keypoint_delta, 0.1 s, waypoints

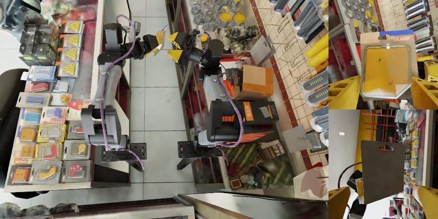R 46 682 532, -91 -2 41, 2 100 9, 93. L -21 686 533, 84 29 45, 42 -88 -22, 66. Camera 994, 2 94 35, 100 -3 0

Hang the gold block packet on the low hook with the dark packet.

R500501501500498500501507497 L499500501496508502506488498
